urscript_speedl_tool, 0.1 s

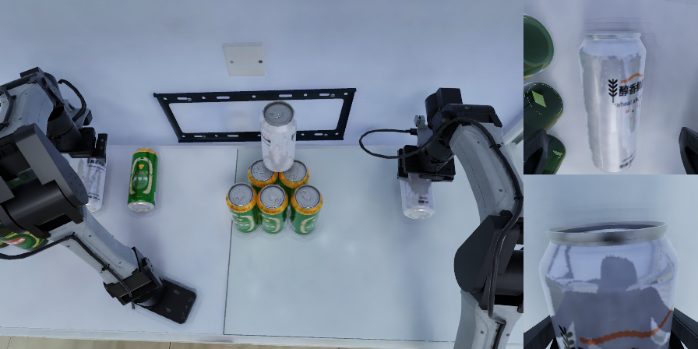R 334 719 368, 1 100 8, 99 0 -13, 67. L -473 679 411, -18 98 0, 98 18 11, 98. Camera 787, -4 88 47, 100 5 0

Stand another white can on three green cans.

speedl(in_tool([0.000, 0.000, 0.000, 0.00, 0.00, 0.00]), a=5) # right
rq_move(189) # right
speedl(in_tool([0.002, 0.004, -0.002, 0.00, 0.00, 0.00]), a=5) # left
rq_move(0) # left
